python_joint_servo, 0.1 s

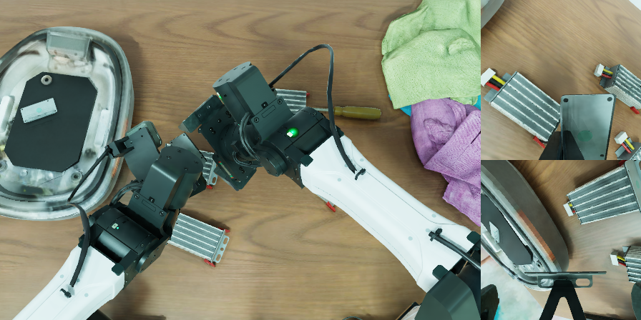R joints 42 99 82 -38 -17 88, 305 81 188, 22 59 -78, -59 -56 -58, 90. L joints -36 63 41 -25 -20 -57, 291 124 165, 73 -7 -68, 33 -83 44, 2. Camera 30 27 906, 33 -1 -94, 0 -100 1
right.servo_j([0.731, 1.723, 1.426, -0.669, -0.300, 1.531])
right.gripper.move(0.090)
left.servo_j([-0.624, 1.105, 0.723, -0.444, -0.354, -0.998])
left.gripper.move(0.002)

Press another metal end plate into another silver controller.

right.servo_j([0.737, 1.750, 1.428, -0.652, -0.297, 1.534])
left.gripper.move(0.000)
